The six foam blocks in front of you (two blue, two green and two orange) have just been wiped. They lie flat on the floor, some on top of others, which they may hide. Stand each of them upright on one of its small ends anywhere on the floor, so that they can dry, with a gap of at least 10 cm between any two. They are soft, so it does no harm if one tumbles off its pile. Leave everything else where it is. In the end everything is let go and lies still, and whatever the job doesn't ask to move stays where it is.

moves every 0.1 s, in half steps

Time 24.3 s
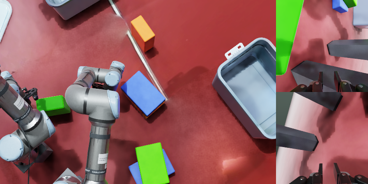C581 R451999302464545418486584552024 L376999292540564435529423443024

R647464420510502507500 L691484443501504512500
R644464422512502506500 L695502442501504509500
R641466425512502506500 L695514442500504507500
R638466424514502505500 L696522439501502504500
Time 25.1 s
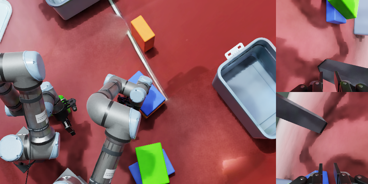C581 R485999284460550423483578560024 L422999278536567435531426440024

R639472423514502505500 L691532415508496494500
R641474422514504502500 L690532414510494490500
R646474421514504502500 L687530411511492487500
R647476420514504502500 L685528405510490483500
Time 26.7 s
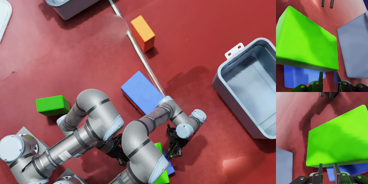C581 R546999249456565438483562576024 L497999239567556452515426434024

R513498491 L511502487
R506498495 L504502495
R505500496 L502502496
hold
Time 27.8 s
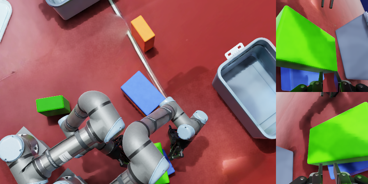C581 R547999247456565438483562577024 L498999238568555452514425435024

R502572486 L509574486
R503598480 L515600479
R501614474 L517614473
R498622470 L520622470
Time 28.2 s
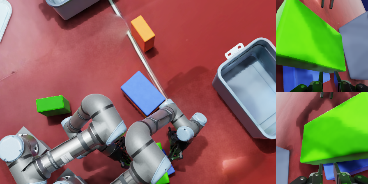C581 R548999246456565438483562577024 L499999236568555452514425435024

R492608471 L523608474
R486594473 L525592477
R480566480 L528566484
R475544483 L530544493
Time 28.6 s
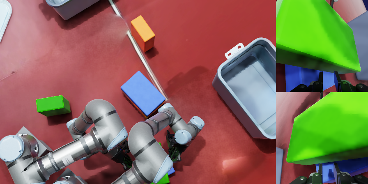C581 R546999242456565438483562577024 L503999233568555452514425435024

R473526487 L529526499
R473514490 L526514501
R479500495 L520500503
R486488498 L513490501
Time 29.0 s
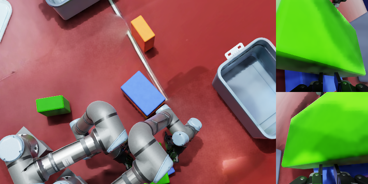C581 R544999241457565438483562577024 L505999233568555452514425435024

R490466500 L510468503
R493446500 L510446503
R493436500 L508436504
R493432500 L507430502
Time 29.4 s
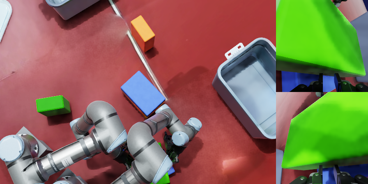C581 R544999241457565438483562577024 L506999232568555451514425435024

R493448500 L505446504
R493464500 L505462504
R494478499 L506476505
R494488499 L506486505
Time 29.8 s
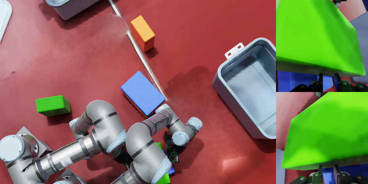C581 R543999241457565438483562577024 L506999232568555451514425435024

R494492499 L506490505
R494494499 L506492505
R494494499 L506494505
R494496499 L506494505
R494496499 L505494504
R494496499 L505494504
R494496499 L505494504
R494496499 L506494505
R494496499 L506494505
R494496499 L506494505
R494496499 L506494505
R506488501508510501500 L516488515509508499500
R518480501516516501500 L526482526514514499500
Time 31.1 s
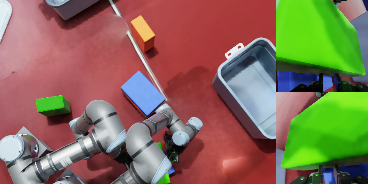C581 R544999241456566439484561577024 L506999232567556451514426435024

R540466503527530500500 L546470546528528497500
R558454505536542499500 L563460563539540496500
R571444505545552497500 L578450577547550493500
R578438505551558495500 L588444587553558491500
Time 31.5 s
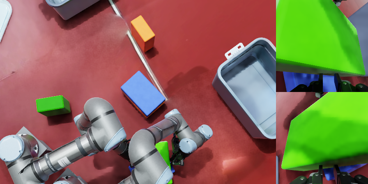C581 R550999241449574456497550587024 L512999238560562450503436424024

R581438506556562492500 L597442593555562487500
R582438507556564489500 L603440598555564484500
R580440508557566486500 L609440599556566482500
R577444508557566483500 L613442598555566480500
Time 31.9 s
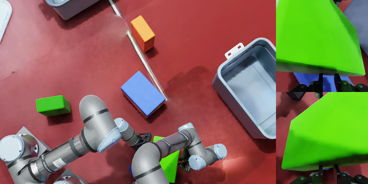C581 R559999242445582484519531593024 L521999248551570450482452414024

R576450509555566480500 L618444597555568477500
R574454510554566478500 L621448595554568476500
R573462511552566477500 L625454594553568471500
R571470513552566472500 L628462590551568468500
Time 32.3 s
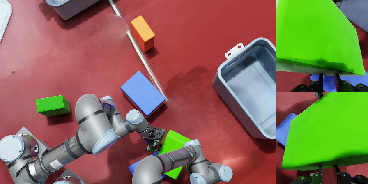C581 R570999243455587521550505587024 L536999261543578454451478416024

R569488517550566471500 L631478585550566466500
R566502516548564467500 L632492582547566463500
R560516518544560465500 L627508573543562464500
R555528517541556465500 L619526564540558463500
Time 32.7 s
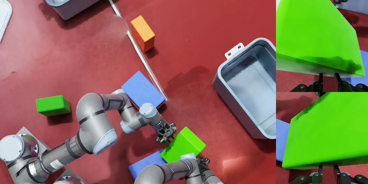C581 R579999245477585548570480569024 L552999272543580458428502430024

R547540517538552465500 L610536556536554464500
R545544517536548464500 L605540549532550462500
R540546518532544462500 L599544544529546462500
R539546516529542462500 L595544539528544460500
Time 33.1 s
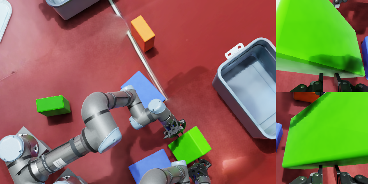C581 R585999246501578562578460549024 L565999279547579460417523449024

R537548517528540460500 L593546536527542458500
R537548517527538458500 L594546533525540457500
R537548517526536454500 L592546532525538452500
R537548517525536452500 L593546529522538449500
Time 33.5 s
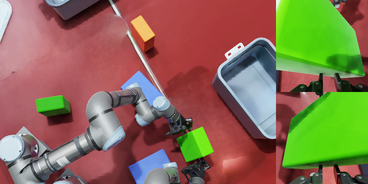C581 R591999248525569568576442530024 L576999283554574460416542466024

R536546519521532450500 L586546526520534449500
R533544518518530450500 L581544523518532450500
R525546517515524459500 L563548516512526459500
R518550514511518467500 L548552512509520469500
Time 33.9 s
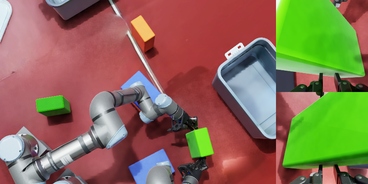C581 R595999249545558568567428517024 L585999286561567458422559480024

R510548510507512480500 L531550505506514478500
R504546509505506486500 L518546501503508488500
R500532507502502493500 L509534499501504492500
R500520507 L503522498
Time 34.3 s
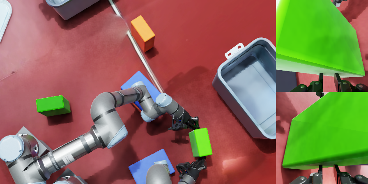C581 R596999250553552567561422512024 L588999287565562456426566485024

R499510506 L502512496
R499504506 L500506497
R498502507 L500502497
R498500507
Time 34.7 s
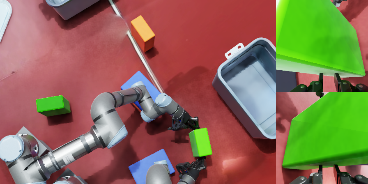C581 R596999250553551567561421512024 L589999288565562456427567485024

R498500507
R498500507
R498500507
R499500506
R499500506
R499500506
R496500505
R496500505
R500498490 L498500511
R504496475 L494498526
R497496455498500501500 L481496541501500502500
R492494439 L469496552502496503500
R464492430492502506500 L433490544505490506500
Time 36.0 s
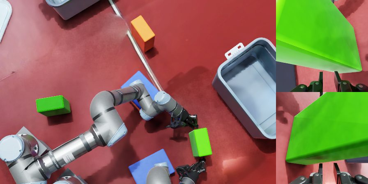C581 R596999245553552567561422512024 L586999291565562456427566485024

R439490423486502508500 L406484534506486508500
R408488421482500513500 L376480499508480511500
R385488420479500515500 L354478466509478513500
R371486421479498518500 L343474431509478513500
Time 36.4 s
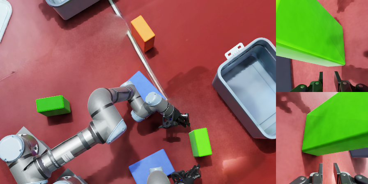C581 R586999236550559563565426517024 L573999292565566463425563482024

R363486424479496518500 L338472407508478511500
R359484425480494520500 L336472390504480509500
R357484426480492520500 L335474385502482506500
R356482424481492521500 L332476385500484503500
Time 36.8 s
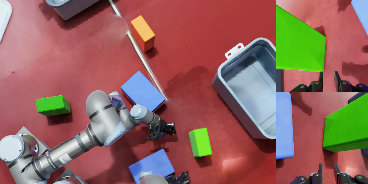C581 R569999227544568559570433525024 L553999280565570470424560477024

R356482424481490521500 L330478386498486501500
R356482424481490521500 L327482388496486498500
R355482423484490522500 L327484391495486496500
R357482423484490522500 L326488394492486493500
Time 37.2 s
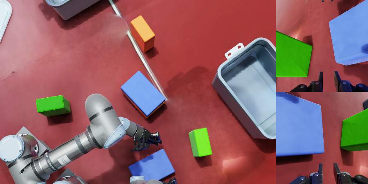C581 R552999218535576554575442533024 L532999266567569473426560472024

R359482425484492522500 L326492397490488493500
R376484435486492518500 L344496408491490494500
R392484443486494515500 L363496421491492494500
R425488461490496510500 L404496446495494496500
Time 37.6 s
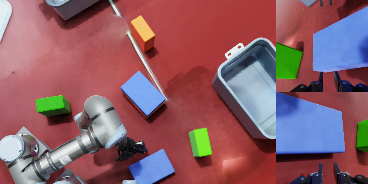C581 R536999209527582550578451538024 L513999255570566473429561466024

R452490475495498506500 L438498466496496498500
R475494486 L467498482
R488494494 L484498492
R495496496 L492500496
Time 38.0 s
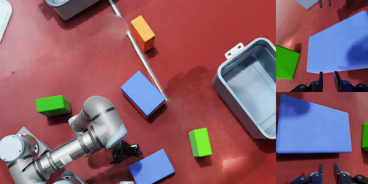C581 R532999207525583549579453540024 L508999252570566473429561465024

R499496498 L496500498
hold
hold
hold
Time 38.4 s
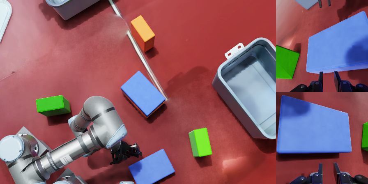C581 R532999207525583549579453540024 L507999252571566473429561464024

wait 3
R505520504 L507520502
R509540509 L512540506
R513574515 L521574509
R516602518 L527600510
R515618521 L533616508
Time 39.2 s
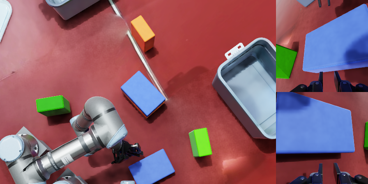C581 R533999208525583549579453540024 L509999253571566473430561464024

R515626524 L534624505
R509614526 L532610499
R504598526 L530594493
R496570528 L525566484
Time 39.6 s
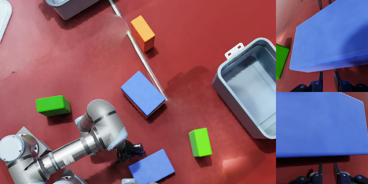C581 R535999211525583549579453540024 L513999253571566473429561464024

R491548529 L522544479
R488528528 L518526477
R487516527 L515514477
R489504518 L510500483
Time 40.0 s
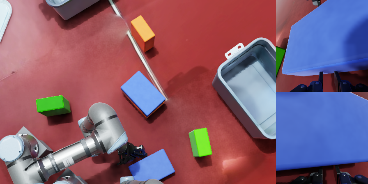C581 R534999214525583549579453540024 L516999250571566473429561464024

R491492511 L506490488
R493472508 L504468492
R494452505 L504448495
R496440505 L505436496
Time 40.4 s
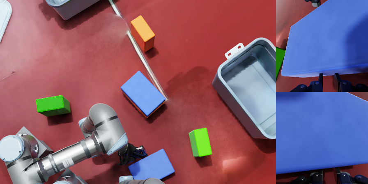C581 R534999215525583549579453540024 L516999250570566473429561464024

R498436504 L505430496
R496452505 L505446496
R496468505 L502460496
R496482505 L502476496
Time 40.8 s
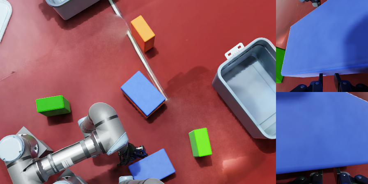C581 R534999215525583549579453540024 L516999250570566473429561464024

R496490505 L502484496
R498496504 L504490495
R498498504 L504492495
R498500504 L504494495
R495500504 L504494495
R495500504 L502494496
R495500504 L502494496
R495500504 L502494496
R498500504 L505494496
R498500504 L505494496
R498500504 L505494496
R498500504 L505494496
R481490511495496511500 L484484502494498509500
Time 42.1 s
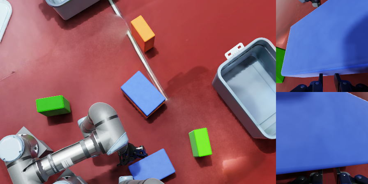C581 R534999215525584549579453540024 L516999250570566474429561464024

R461480518489494523500 L464474509490496520500
R431462531479490540500 L430458519478494538500
R405448542471488556500 L401442527472492553500
R382436549464488566500 L376430533464490563500
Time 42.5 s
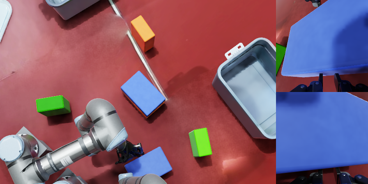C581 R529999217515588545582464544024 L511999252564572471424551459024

R367428552461486573500 L358422536459488569500
R358428554457486573500 L351424537456486572500
R356432553455484575500 L345426536454486573500
R357438552454484573500 L346434533455486570500
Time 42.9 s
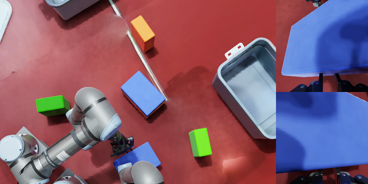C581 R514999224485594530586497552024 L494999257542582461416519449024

R359444551453484571500 L348440532453486569500
R359452551452484570500 L349448531452486567500
R360458550452484570500 L349454531449486567500
R359468551449484569500 L349464531448484568500
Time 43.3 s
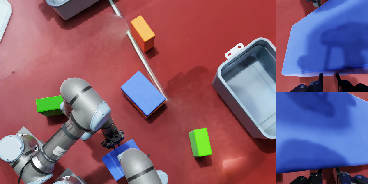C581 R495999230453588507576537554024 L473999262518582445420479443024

R357478552447484570500 L348474532445484567500
R358494554445484570500 L349490533445484567500
R358508556445486570500 L350504535442484567500
R364518552447486566500 L359512534446486562500
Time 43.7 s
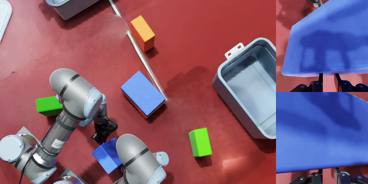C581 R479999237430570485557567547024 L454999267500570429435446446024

R372524549449488562500 L368520529448488558500
R399534539458490548500 L396530524459490545500
R422542529467494536500 L423538517468492534500
R448546520479496523500 L453542510478494521500
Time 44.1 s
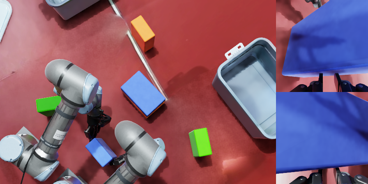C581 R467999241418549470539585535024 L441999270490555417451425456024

R468546514488498514500 L474542504487496512500
R481534509493500508500 L486532501492498506500
R488524507 L494522499
R491514504 L498512497
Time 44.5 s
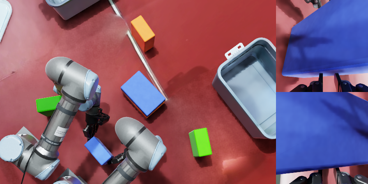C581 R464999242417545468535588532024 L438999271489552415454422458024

R494508505 L500506497
R495504504
R495502504
R495502504 L502500496
R495502504 L502498496
R495502504 L502498496
R495502504 L502498496
R495500504 L502498496
R495500504 L502498496
R495500504 L502498496
R495500504 L502498496
R507500492 L491498509
R517498480 L481496521
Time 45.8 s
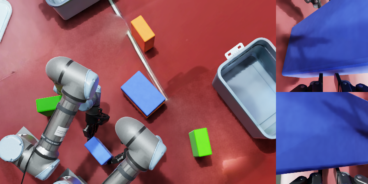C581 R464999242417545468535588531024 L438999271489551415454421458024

R535496480506498501500 L477494536504498502500
R551494478508494501500 L472492550508496504500
R577486511523486501500 L491488566520488510500
R599478541536478501500 L509484580531482515500
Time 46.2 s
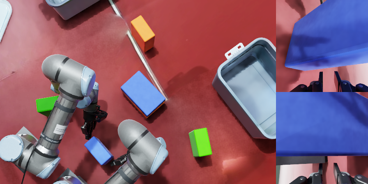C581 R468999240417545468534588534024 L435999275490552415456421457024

R614468582551468502500 L533480592544474520500
R624462615562460504500 L552474598553468526500
R621456642569454507500 L571470597562462527500
R615452661574450506500 L586466591564460527500
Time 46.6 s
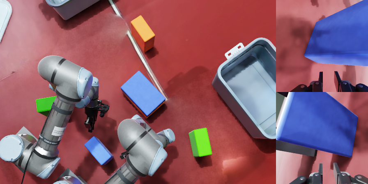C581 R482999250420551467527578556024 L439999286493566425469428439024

R608450672576448506500 L597464583566456526500
R601448679576448506500 L603462576568456525500
R594448684576448506500 L608460570569454524500
R592448688576448506500 L610460566568454522500
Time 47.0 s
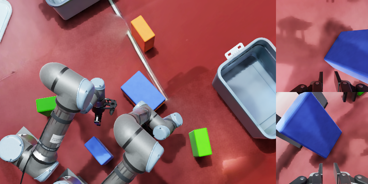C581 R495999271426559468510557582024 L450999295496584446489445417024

R591450689578448505500 L610458563570452521500
R589450690578448505500 L612458562570450518500
R590456692578448505500 L612456559572450514500
R589462693577448503500 L613456556574450513500
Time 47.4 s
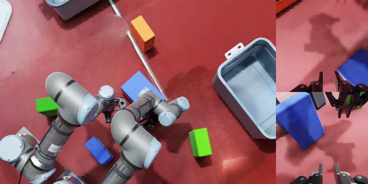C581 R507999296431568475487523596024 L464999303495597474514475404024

R589470693578448502500 L614454555576450509500
R587478691578446502500 L613454554577448508500
R587484694577446501500 L614454551581448506500
R587486694579446500500 L613454549581448503500
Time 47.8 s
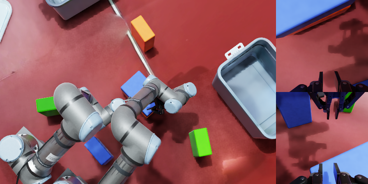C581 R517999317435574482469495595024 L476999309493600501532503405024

R586488692579448500500 L611454548582448500500
R585488691579448497500 L606458544582450497500
R572490667570454498500 L594464538574456496500
R563492644562460497500 L582468532565462495500
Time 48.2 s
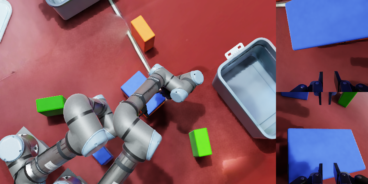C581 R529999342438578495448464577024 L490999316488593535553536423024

R541496601543472498500 L558476522546474496500
R526500563528482497500 L537484513529484496500
R513502535514490499500 L520490507516492498500
R505504516507494500500 L510496503507496500500
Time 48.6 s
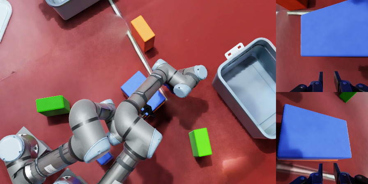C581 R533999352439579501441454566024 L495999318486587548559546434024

R500506507 L506498501
R498506504
R498506501
R497504500
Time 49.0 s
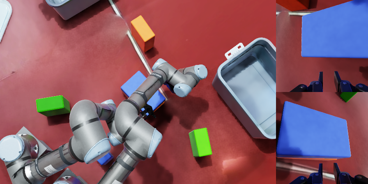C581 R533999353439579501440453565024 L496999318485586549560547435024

hold
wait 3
R497520502 L498520504
R496538505 L498540507
R490572510 L496572515
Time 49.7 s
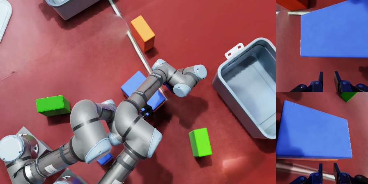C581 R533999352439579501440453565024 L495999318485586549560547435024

R486598515 L495598521
R481614514 L493614525
R478622514 L494622526
R478608506 L498608528
